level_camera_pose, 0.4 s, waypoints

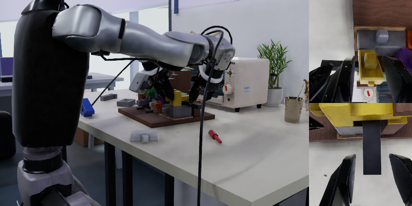R 125 161 886, -27 81 51, 88 0 47, 40. L 39 154 908, 42 87 26, -52 -1 86, 33. Camera 236, 0 19 98, 100 0 0
R531540472473581551588500547040 L510539477542587526448499586033

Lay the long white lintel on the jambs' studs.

R533534468472581552588500547041 L508536476541587525448500586033
